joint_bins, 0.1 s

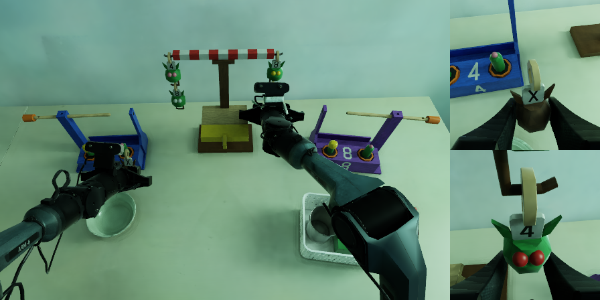R joints 27 126 -94 -71 26 86, 573 -125 153, 85 -5 -53, -6 -100 0, 43. L joints -8 92 -43 -6 0 4, 396 241 121, 71 -10 -70, -12 -99 2, 37. Camera 16 -12 766, 56 1 -83, 0 -100 -2

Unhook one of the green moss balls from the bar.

128 128 128 128 128 128 111 131 123 130 132 137 125 68
